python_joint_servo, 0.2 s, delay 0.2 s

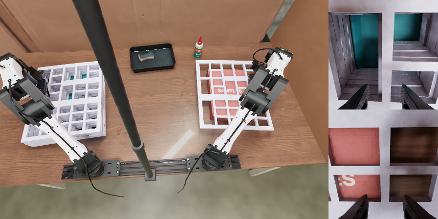R joints -40 127 109 -72 -5 -35, 345 -521 89, 6 1 -100, -9 -100 -1, 38. L joints 38 126 114 -75 1 33, 348 522 115, 7 1 -100, 8 -100 0, 35. Camera -162 -45 873, 47 -2 -88, -5 -100 -1
right.servo_j([-0.693, 2.214, 1.902, -1.255, -0.080, -0.607])
right.gripper.move(0.038)
left.servo_j([0.668, 2.203, 1.982, -1.302, 0.015, 0.584])
left.gripper.move(0.035)

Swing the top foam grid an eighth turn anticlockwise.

right.servo_j([-0.692, 2.208, 1.940, -1.292, -0.077, -0.606])
right.gripper.move(0.039)
left.servo_j([0.668, 2.189, 1.918, -1.262, 0.017, 0.594])
left.gripper.move(0.034)
